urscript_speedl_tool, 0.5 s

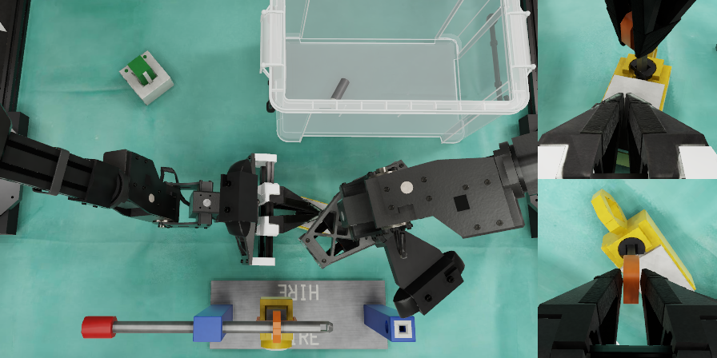R 102 610 61, -1 100 2, -79 0 -62, 9. L 57 643 72, 96 28 -2, -2 -1 -100, 0. Camera 687, -1 98 19, 100 1 0

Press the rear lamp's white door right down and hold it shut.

speedl(in_tool([0.002, 0.000, 0.000, 0.01, 0.00, 1.35]), a=5) # right
rq_move(255) # right
speedl(in_tool([0.000, 0.000, 0.000, 0.00, 0.00, 0.00]), a=5) # left
rq_move(255) # left
